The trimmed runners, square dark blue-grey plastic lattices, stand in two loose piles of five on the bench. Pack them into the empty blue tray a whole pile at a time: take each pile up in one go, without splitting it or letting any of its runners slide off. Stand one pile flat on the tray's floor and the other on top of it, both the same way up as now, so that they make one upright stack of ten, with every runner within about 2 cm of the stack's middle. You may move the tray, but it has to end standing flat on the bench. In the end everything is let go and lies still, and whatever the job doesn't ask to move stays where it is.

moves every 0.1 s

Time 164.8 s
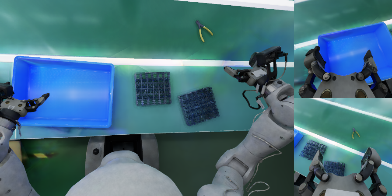C582 R606635294466557575591500541121e609643184 L410663267519558579597502476121e421651147

R493507497496500502500 L510501500497500498500
R486513494492499504500 L521502501495501496500
R478518491488498505493e515486490 L532500502494502495495
R476520490486499505493e520480488 L535500502492501494495
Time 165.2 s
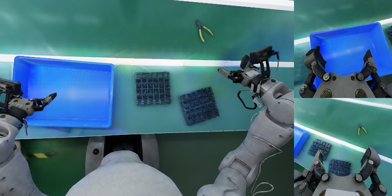C582 R600640291462563568591512540117e612641183 L418665267522564574597493477118e421652149

R477524488485499504492 L538499503492502494494
R476523488486498505500 L538499503492502494500e485501513
R475522489486498505494e514483497 L537500502492502494500e479498513
R476521490487499506500e517478497 L537502501492503495500
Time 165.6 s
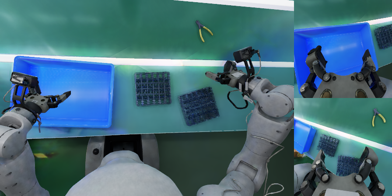C582 R589649287454571553588528538110e616636182 L433665268529571564596482477114e416653155

R479524488486499504494 L537501502492503495495
R478525489485499505500 L537500503492502494495e483500521
R476522490486499506494e509485508 L536501503492501494494e479497521
R476521490486499506500e510482508 L535503501492503495500
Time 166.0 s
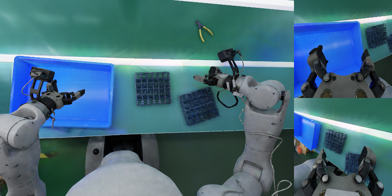C582 R579659282447576537584543532103e620631184 L448666268536575555593471479108e412654164

R480522489485499504494 L536502501492503494495
R478521490486499505495 L536501502492501494500e491499526
R476520491487499507493e500496513 L537501502492501494500e487497527
R475521491487499507495e500495513 L535503501492503495500
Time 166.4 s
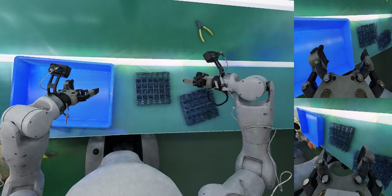C582 R569667278440577521580556523095e620629188 L462667268544578545590460482104e410654175

R479522490486499505494 L536503501491502494495
R476520490486499506500 L537501502491501494495e500499528
R474520491486499507494e493505516 L537501502492502494494e496496528
R474520491486499507500e494502516 L534502502492502495500
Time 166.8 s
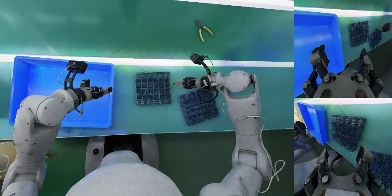C582 R559676273433574504574566511089e617631194 L477668268552579533585450486098e411654185

R480518493488499505495 L535503502491501494500
R482515494490499504500 L537502502492502494500e507498524
R489508497495500503500e500496508 L536504501492502494495e503496523
R496502500e507488504 L533506502492501495495
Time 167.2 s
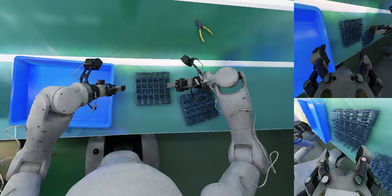C582 R553681271429570495570571504085e616632198 L491670269559578523581441492094e415654194

R504500501 L534508501492501494495
R502500501 L536509501492501494500e512499516
L534512501492501495500e509497517
Re506489503 L530514501493502496500
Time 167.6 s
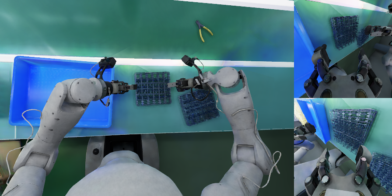C582 R553681271429570496570571504085e617630198 L505674269565575513576435498090e421653200

Re507487503 L520509500496501497500
R504500500 L517507500497500498495
L517508501496500497495e501497509
L517509500496501497500e499496510
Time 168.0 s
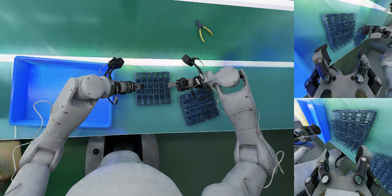C582 R554681271429571496571571504085e618627199 L512677269569572509572431501086e424653202

L510509501
Re506488503 L506505500499500500500
Re506487504 L507503500498500499500
R502500500 L507503501
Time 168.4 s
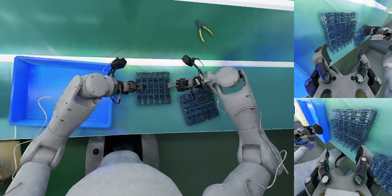C582 R554681271429571495571571504085e620624199 L515679269569572507572431503086e425653204

L508503500499500499500e498497506
L507502500499501498500e497497506
L504504500
L504504501499500500500
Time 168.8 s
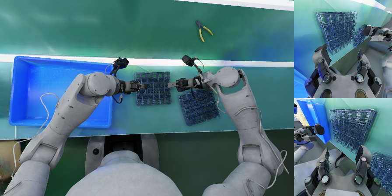C582 R554681271429571496571571504085e620624200 L517680269570571505571430504086e425652205

Re504491503 L506503500
Re504490503 L504502500
L502500500
hold
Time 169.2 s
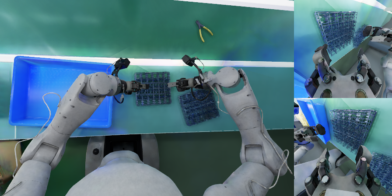C582 R554681271429571496571571504085e621622200 L518681269570571505571430504086e426652205

hold
hold
hold
hold
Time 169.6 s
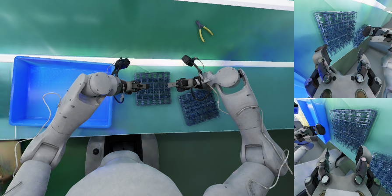C582 R554681271429571496570571504085e621622200 L519681269570571505571430504086e426652205

hold
hold
hold
R501511500 L501511500
R501521500 L502521500499500499500
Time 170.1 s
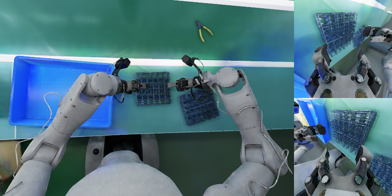C582 R554683271429570496570571505085e620622200 L519683270571571505571429503086e427653205

R502531498 L501530499
R501531498 L501529499499501500500
R501525498 L501522499
R501520499499501499500 L501518499
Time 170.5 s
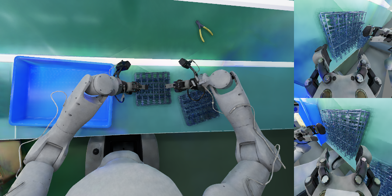C582 R555693271429571496570571504085e618626201 L520693270571571504570429503086e429654203

R501517499 L501516499
R501516499 L500515499
R501513499 L501511499
R501511499 L500509499
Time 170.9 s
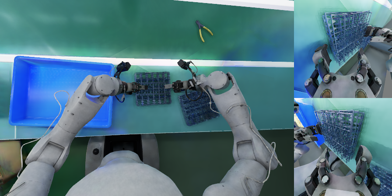C582 R555698271430571496571571504085e617627202 L520698270571571504571429503086e429654203

R500508499 L500506499
R500508499 L500506499
R500508499 L501506499
R501508499 L500506499
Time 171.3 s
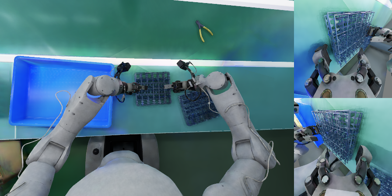C582 R555700271430571496571571504085e616628202 L520701270571571504570429503086e430654202

R500507499e500498502 L500506499
R500507499e500498502 L500505499
R502504500 L500503499
R502502501 L500502499
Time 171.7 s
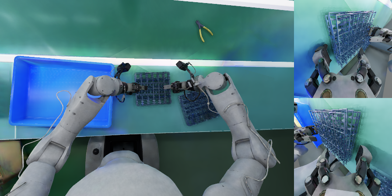C582 R555702271430571496571570504085e616628203 L520702270571570504570429503086e430654202

L499502499
L499502499
L499502499
L499502499
L499502499
L499502499
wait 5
R500501500
R500503500
R500503500
R500502499
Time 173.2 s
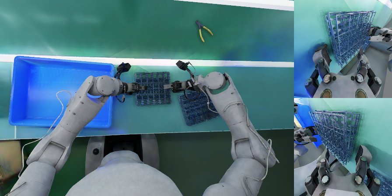C582 R555702271430571496571571504084e616628203 L520702270571570504570429503085e430654202

R501502498
R501502498
R501502498
R501502499
R501502499
R501502498
R501502498
R500502499
R500502499
R501502498
R501502498
R500499499 L500499500
R499497498 L501497500
R496497498 L504497500
R493497499 L507497500
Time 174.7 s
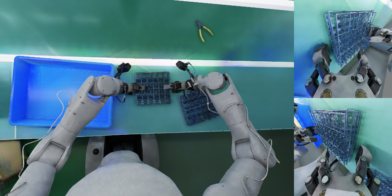C582 R554702271430571496571570503084e616628203 L521702270571571504571429504085e431654202

R494498500 L506497501
R494498500 L505497502
R493498500 L506498502
R493498500 L506497501
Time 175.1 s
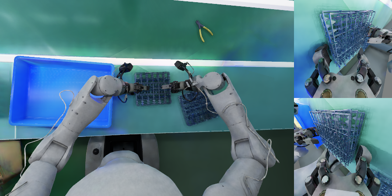C582 R552702271430571496571570503084e616628203 L523702270571571503571429504085e432654203

R494498500 L505497501
R495497500 L504496502
R495496500 L504496502
R497497500 L503496502
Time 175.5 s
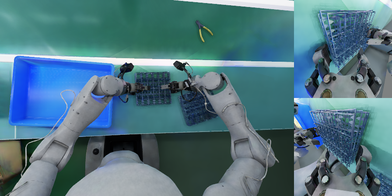C582 R551702271430572496571570503084e616628203 L524702270570571503571430504085e433654203

R498497500 L502496501
R498497500 L502496501
R498497500 L502496501
R497497500 L502497501
R498498500 L502498500
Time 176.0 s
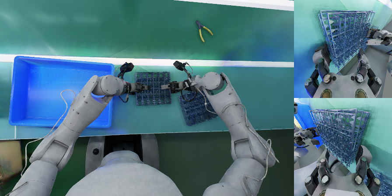C582 R551702271430572496572570503085e616628203 L524701270570571504571430504086e433654203

R498498500 L502498500
R498498500 L502498500
R498499500
R498499500
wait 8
R497497500 L502497500
R495495500 L504495500
R495490500 L504490499
R495486500 L504486499
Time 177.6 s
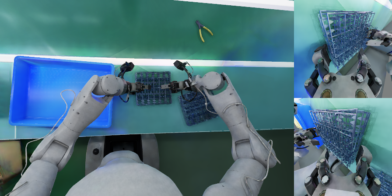C582 R551700271431572496572569503086e617627202 L524699270570571504571430505087e433654204

R495480500 L504480499
R495476499 L503477499
R495473500 L503474499
R495472500 L502473499
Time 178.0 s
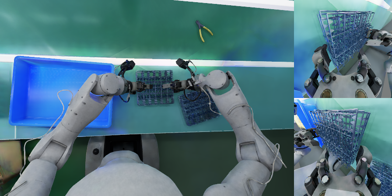C582 R551691271431572496572569502087e619625202 L525691270570571504571430505088e432653205

R494482500 L502483500
R494492499 L502493500
R494497498 L502499498
R494497498 L502499498
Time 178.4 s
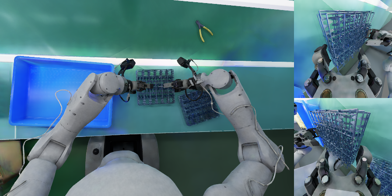C582 R551689271431572497572569503087e619623201 L525688271570571504571430504088e431653206

R494498498 L502499498
R494498498 L502499498
R494497498 L502499498
R494497498 L502499498
R494498498 L502499498
R494498498 L502498498
R494498498 L502499498
R494498498 L502499498
R494498498 L502499498
R489491498500500502500 L497492498
R484485497 L492486497
R478477497 L486478497
R475473497 L482474497500502499500
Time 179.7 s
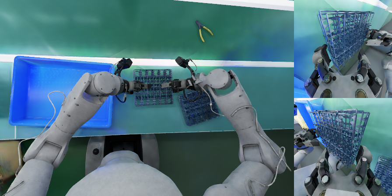C582 R547683270431572497572569501087e620623201 L520682270570571504571430504088e427652206

R470474497 L477476497
R466478496501500502500 L474480497
R462485495 L470488496e470493498
R461489494 L468492496e467491497
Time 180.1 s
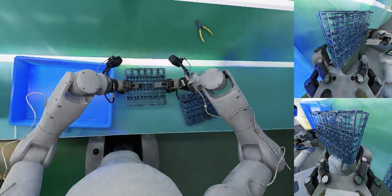C582 R535677269431572499572569500087e619623203 L508675269571571503571429503088e418650206

R459493494 L467497495500502500500
R460496494501499501500 L468499495
R460497493 L468500495
R460497493 L467499495e471488492
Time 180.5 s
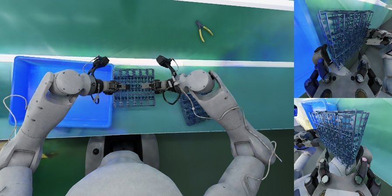C582 R522676268431572499572569500087e614627207 L495675268571571502571429502088e407647202

R459497493500499502500 L467499495499501500500e469485493
R459497493 L467500495
R460497493 L468500495500502500500
R460496493e477518510 L468500494
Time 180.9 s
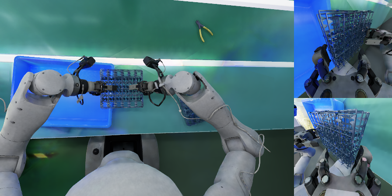C582 R508676267431572500572569499087e608633212 L481675267570571501571430501088e397642199

R460496493501499501500e476518510 L467500494e473482490
R459496493 L467500494e472479491
R459497493 L467500494499502500500
R460497494501499502500 L468500495
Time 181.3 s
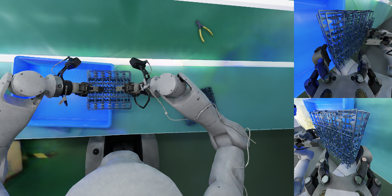C582 R494676265431572500572569499087e599638216 L467675265570571501571430500088e387635195

R460497494 L468500495
R461497494500500502500 L468500494e480479490
R461496494 L468499494499501499500e479476491
R460496494 L468500494
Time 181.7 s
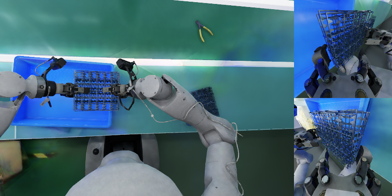C582 R480676263430572501572570497087e589642219 L453675264570571500571430499088e380628191

R460497494 L468500494
R461497495501500501500 L468500494499501499500
R461497495 L468500495e486479494
R461497495 L469500495e486477495
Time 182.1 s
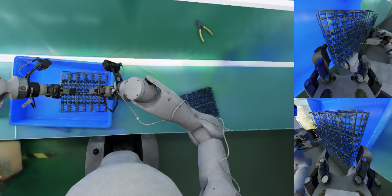C582 R467676262430572502572570497087e578645222 L440675263571571499571429498088e376622188

R461501495 L469504495499501500500
R462504495 L470507495
R465511495501500501500 L473513495
R470514495 L477516495e497492500
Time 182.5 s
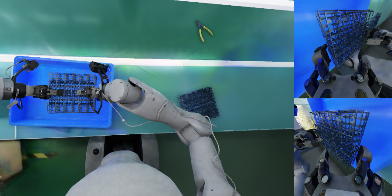C582 R455679261430572503572570497087e568647223 L428678262570571499571430498088e374618186

R480510495 L487512496499501499500e496491502
R485509497 L492511497
R486510499 L494511498
R487511498 L495512498
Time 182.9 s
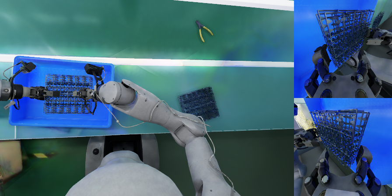C582 R449685260430571502571570497087e563648222 L422684261570572498572430498088e373616187

R489509499e494498502 L497510498
R491506499e496498503 L498507498e499496503
R493503500 L500505498e498494504
R492502500 L499503498
